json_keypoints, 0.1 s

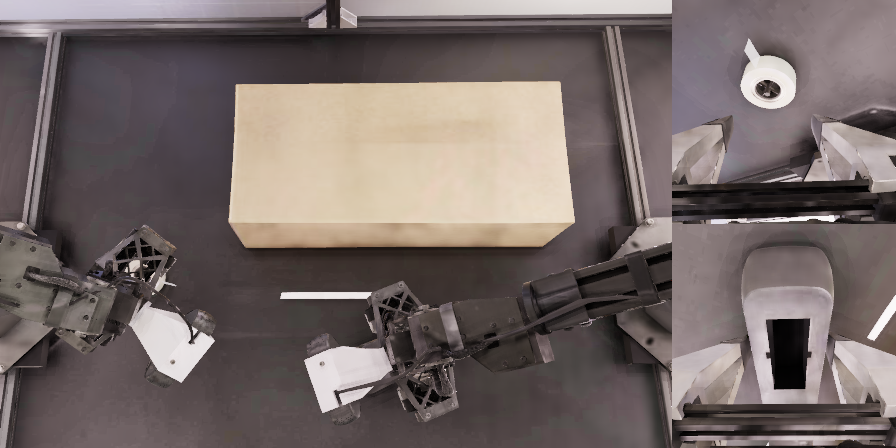R -75 -86 54, -1 3 -100, 93 37 0, 54. L 13 257 72, 29 18 -94, -77 62 -12, 60. Camera -135 -5 815, 28 1 -96, -1 -100 -1
{"right": {"points": [-73.9, -90.3, 174.4, -109.7, -99.8, 54.4, -40.7, -72.4, 54.6]}, "left": {"points": [-21.9, 235.3, 184.6, -17.7, 281.6, 67.0, 44.1, 232.0, 76.8]}}

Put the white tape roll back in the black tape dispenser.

{"right": {"points": [-72.2, -93.7, 165.7, -97.8, -102.2, 45.6, -47.3, -81.6, 45.8]}, "left": {"points": [-11.8, 219.5, 178.9, -14.1, 276.6, 66.0, 49.4, 227.2, 68.4]}}
